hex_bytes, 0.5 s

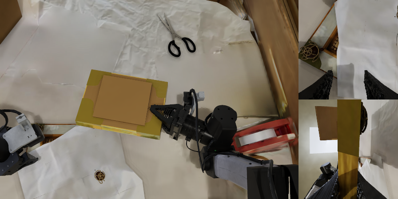R 127 722 328, -88 14 44, 13 99 -7, 17. L -190 792 217, 50 84 20, 52 -11 -84, 49. Camera 857, 14 89 44, 99 -16 0

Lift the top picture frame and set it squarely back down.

800800800800800800FFF7867B18F38117F67DA787
